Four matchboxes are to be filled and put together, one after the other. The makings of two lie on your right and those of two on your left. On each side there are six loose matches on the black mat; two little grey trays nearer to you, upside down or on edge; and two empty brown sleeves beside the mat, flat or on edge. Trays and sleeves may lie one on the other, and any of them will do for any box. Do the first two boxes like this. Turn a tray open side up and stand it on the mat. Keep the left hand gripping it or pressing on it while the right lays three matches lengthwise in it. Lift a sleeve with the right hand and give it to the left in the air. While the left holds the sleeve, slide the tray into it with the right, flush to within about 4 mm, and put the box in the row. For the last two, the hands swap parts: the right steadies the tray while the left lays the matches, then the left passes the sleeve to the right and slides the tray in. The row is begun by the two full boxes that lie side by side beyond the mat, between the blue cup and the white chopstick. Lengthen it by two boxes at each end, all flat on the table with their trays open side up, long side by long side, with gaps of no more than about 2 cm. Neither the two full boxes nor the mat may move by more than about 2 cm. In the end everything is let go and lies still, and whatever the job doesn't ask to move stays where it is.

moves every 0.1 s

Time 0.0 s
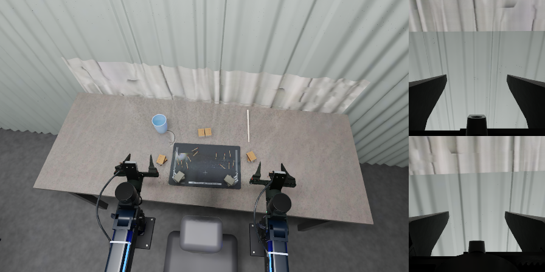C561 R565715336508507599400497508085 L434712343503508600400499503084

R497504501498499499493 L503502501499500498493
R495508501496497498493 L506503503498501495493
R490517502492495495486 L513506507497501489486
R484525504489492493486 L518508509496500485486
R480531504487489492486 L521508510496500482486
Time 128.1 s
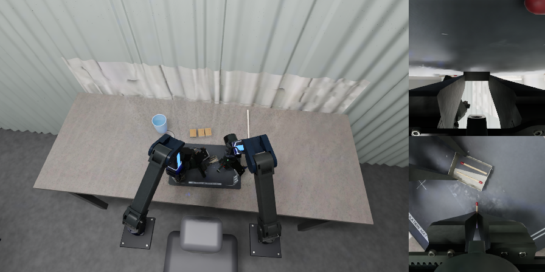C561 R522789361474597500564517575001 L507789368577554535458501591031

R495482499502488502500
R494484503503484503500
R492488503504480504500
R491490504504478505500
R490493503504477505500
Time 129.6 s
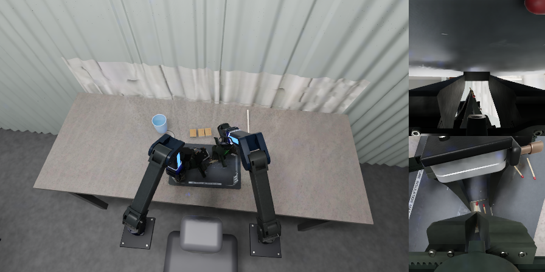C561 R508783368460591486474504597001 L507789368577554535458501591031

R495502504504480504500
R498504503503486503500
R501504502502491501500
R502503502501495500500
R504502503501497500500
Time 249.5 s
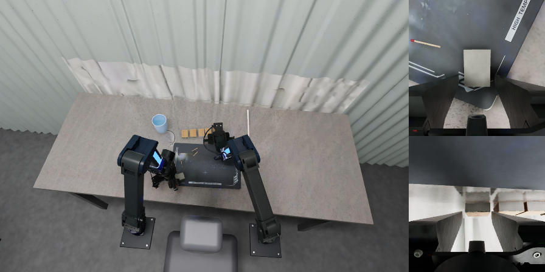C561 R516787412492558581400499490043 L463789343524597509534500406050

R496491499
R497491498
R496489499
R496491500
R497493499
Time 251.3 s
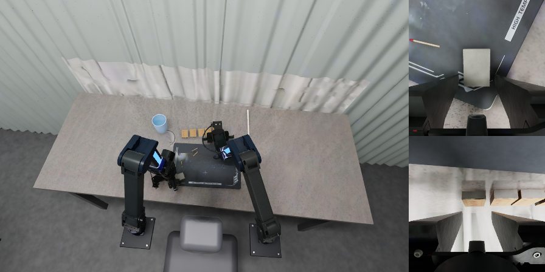C561 R514783411491558581400499490046 L463790343524597509534500406049

R498496496497499504514 L500500500500500500493
R495492493493499509508 L500500500500500500486
R494489489489499513500 L500499500500500500486
R495487486487499516500 L500499500500500500486
R494487484486499517500 L500499500500500500486
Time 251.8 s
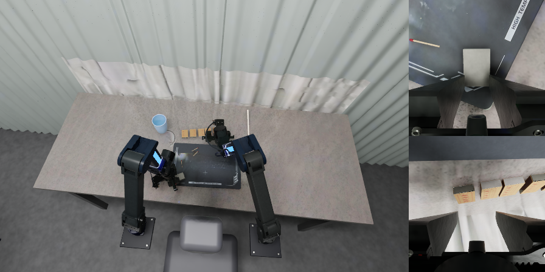C561 R512778407482564574402483490056 L463790343524597509534500406032

R494488484485498517500 L501496501500500500486
R493487483485498517500 L500494501500500500486
R493487483485499517500 L500487501502500499493
R493487483485499517500 L501481501503501499493
R493487483485498517500 L503477504507504497493
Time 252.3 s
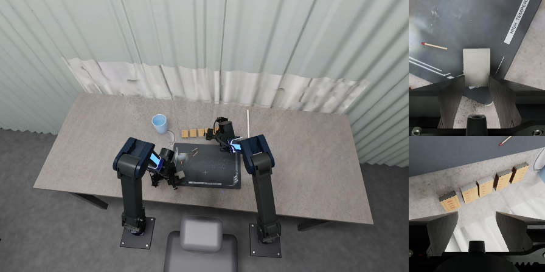C561 R508770399460571558412453496056 L463784344526596513533504406031

R493486483485498516500 L505476506510506495490
R493485483485498516500 L508476510514508493490
R492484483485498517500 L511476515516509492490
R493483484486499517500 L513477518517509491490
R493482484486499517500 L513477520518509491490
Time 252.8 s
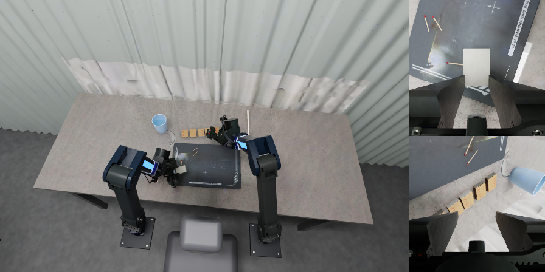C561 R505763392440569542427432508056 L466774349538588529524521405031

R493482484486498517500 L513477521519510491490
R493483483485498517500 L514477521519510491490
R493483484485498517500 L515477521519510491490
R493482484486498518500 L515476521519510491490
R493482484486499518500 L514476522519510491490
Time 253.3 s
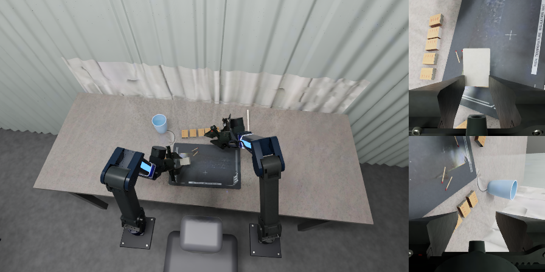C561 R501755385423557526447418523056 L472764357554571544515543411031

R493481484486499517500 L514477521519510491490
R492480485486498517500 L514477521520510491490
R493479485487498518500 L515475521520510491490
R494480485487498518500 L515474522520511491490
R494479486487498518500 L515474522521511491490
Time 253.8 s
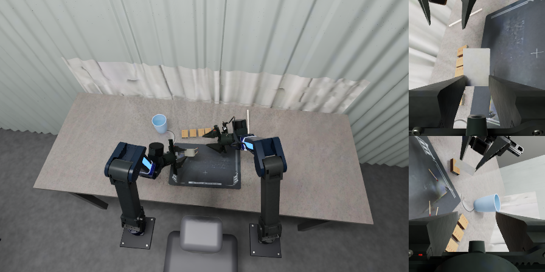C561 R497747377409539515470414541056 L478756366570550551511563423031

R495480488488498516500 L514476520520510491490
R496482489490499514500 L513478517518509492490
R497486492492499511500 L511480514514507494490
R498489496495499508500 L509483511512506495490
R499492497497499505500 L507486509510505496490
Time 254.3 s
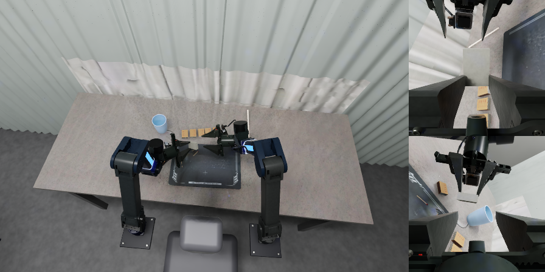C561 R496742374404524511484416552056 L482750373579532552511576436031

R499496497498499503500 L506488507509505496490
R499496497499499503500 L506489506508504496490
R499496497499498503500 L506490506508504497490
R499496498500498503500 L504491504506503498490
R500497499 L504491504506503497490
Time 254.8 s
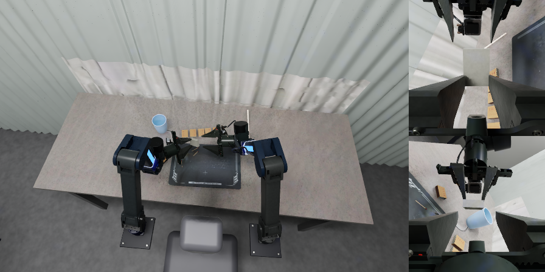C561 R495740373403522510487417554056 L484747376582524551512581443031

R500498499 L505492504506504497490
L504492503505504497490
L503493501504502498490
L502495500503501499490
L501496500
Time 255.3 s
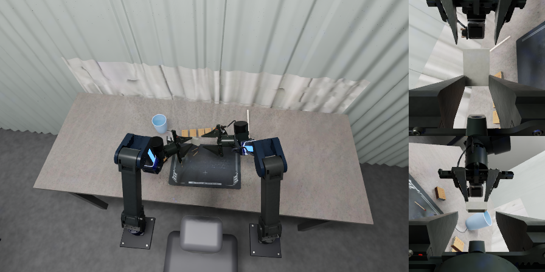C561 R495740373403521509487417554056 L485746377584520550513583445031

L501497500
L501497500
L501498500
hold
hold
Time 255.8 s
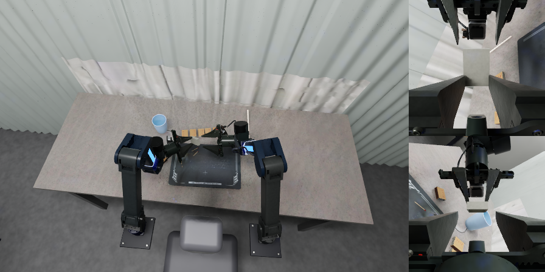C561 R495740373403521509487417554056 L485745377584519551513584447031

hold
R497501501500500500495
R493502501500500500495
R490502501500500500495
R490501502500500499495
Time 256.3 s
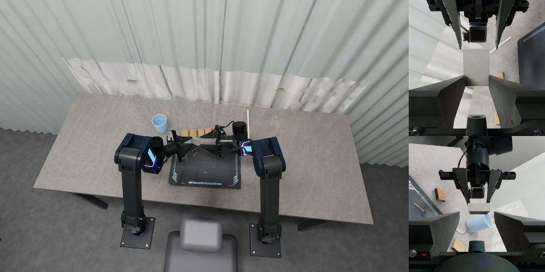C561 R493741373402520508487416553051 L485745377584519550513584447031

R491501503500500499495
R492501503499500499495
R492502502499500499495
R492501502499501500495
R493501502499501500495
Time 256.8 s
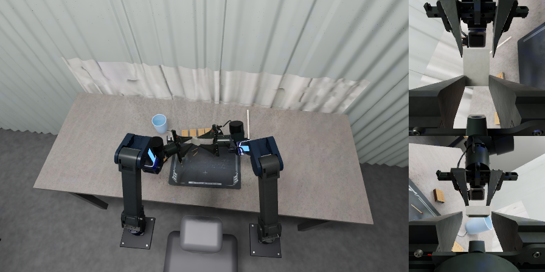C561 R490741373402520507486416553043 L485745377584519550513584447031

R496501502500501500495
R498501502500501499495
R499500502500501499495
R499500501499501499495
R498500501500500499495
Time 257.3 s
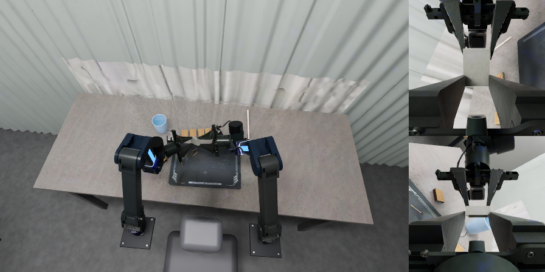C561 R490742373402520507487417554034 L485745377584519550513584447031

R498499501500500499495
R499500500500500500495
R500500500500500500495
R500500500500500500495
R500500500500500500493 L500499500500501500514
